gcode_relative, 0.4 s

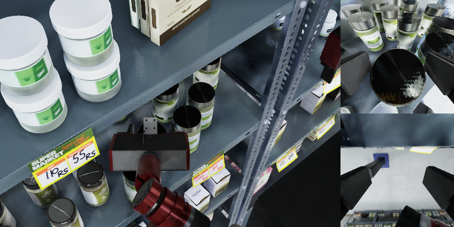R 290 -435 113, 0 -2 -100, 1 -100 2, 78. L 425 35 114, 65 -50 -58, -61 -79 0, 78. Camera 5 318 888, 46 -36 -81, -62 -78 0

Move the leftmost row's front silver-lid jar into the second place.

T1 G91 G1 X0.0 Y0.0 Z0.0 A0.0 B0.0 C0.0 S77.0
T2 G91 G1 X-1.9 Y1.1 Z-5.2 A0.0 B0.7 C-0.1 S71.0
